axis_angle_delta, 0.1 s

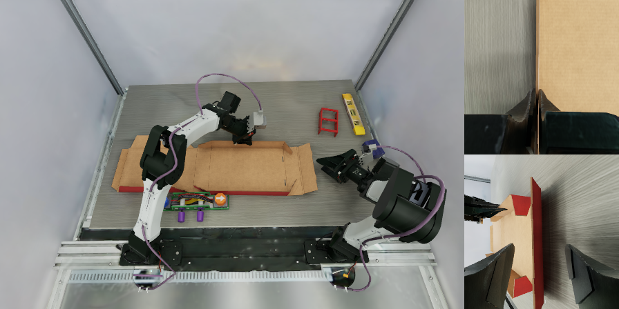R 297 -313 60, 80 51 -32, -4 -49 -87, 59. L 409 -43 52, -2 -76 -65, -100 3 0, 2. Camera -112 24 853, 50 1 -87, -1 -100 -2

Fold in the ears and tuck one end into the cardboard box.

right position: -0.4 1.7 -1.4; rotation: 0.83 0.01 0.56 1.4
left position: 0.0 0.0 0.0; rotation: -0.40 -0.71 -0.58 0.1; gripper: 0.0
